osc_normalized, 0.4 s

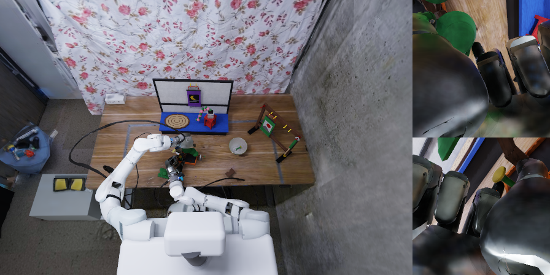R 497 117 54, 78 -54 -31, -56 -83 3, 27, tips 1 -152 239, 3 -188 239, 9 -149 145, 31 -152 139, 49 -153 126. L 511 80 164, 21 15 -97, 56 -83 0, 52, tips -37 142 229, -38 208 227, -17 158 128, 3 162 122, 21 171 111. Camera -80 -21 1379, 48 -2 -88, -2 -100 1

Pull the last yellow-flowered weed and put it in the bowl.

[0.001, 0.005, 0.003, -0.001, -0.004, -0.001, 1.00, 0.025, -0.067, -0.033, 0.016, 0.067, -0.027, 0.000, 0.000, 0.000, 0.000, 0.000, 0.000, 0.000, 0.000, 0.000, 0.000, 0.000, 0.000, 0.000, 0.000, 0.000, 0.24, 0.000, 0.000, 0.000, 0.000, 0.000, 0.000, 0.000, 0.000, 0.000, 0.000, 0.000, 0.000, 0.000, 0.000, 0.000]
